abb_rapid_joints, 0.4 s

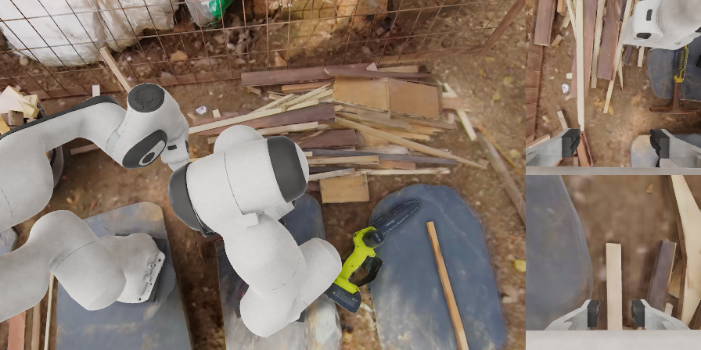R joints 46 27 -27 -167 -20 195 -19, 292 -155 46, 9 -9 -99, 96 27 6, 35. L joints -40 -24 16 -159 9 135 83, 332 91 278, 0 1 -100, -94 -35 0, 77. Camera 80 -170 1098, 22 3 -97, 12 -99 0
T_ROB_R: MoveAbsJ [45.9,26.5,-27.3,-167.1,-20.4,194.7,-18.9], vmax, fine, tool0;
T_ROB_R: g_MoveTo 34.9;
T_ROB_L: MoveAbsJ [-39.5,-24.2,15.6,-159.0,9.2,135.2,83.0], vmax, fine, tool0;
T_ROB_L: g_MoveTo 77.1;

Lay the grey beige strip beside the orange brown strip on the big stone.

T_ROB_R: MoveAbsJ [44.1,34.9,-24.9,-163.4,-20.0,199.7,-17.7], vmax, fine, tool0;
T_ROB_R: g_MoveTo 34.4;
T_ROB_L: g_MoveTo 78.0;
